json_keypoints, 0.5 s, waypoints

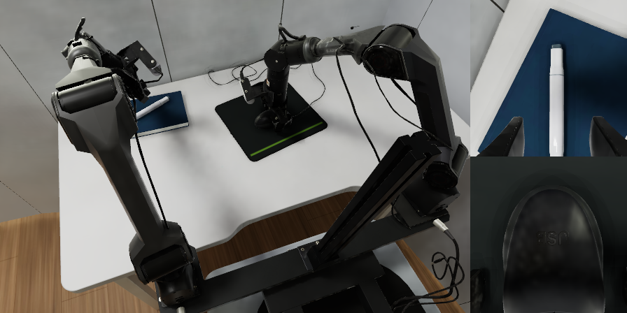R 361 -70 26, -2 -2 -100, 99 -11 -2, 88. L 492 284 138, 37 -33 -87, -89 -40 -22, 41. Camera -196 231 714, 54 -17 -82, -32 -95 -1
{"right": {"points": [363.1, -68.2, 145.7, 307.1, -64.3, 26.7, 414.3, -76.1, 24.7]}, "left": {"points": [447.4, 324.3, 242.7, 464.4, 272.0, 131.7, 518.9, 296.9, 145.3]}}

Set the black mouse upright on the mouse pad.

{"right": {"points": [334.5, -87.1, 214.0, 296.2, -71.8, 89.1, 402.3, -84.1, 101.4]}, "left": {"points": [447.4, 324.1, 242.8, 463.9, 271.6, 131.7, 519.1, 296.6, 145.5]}}
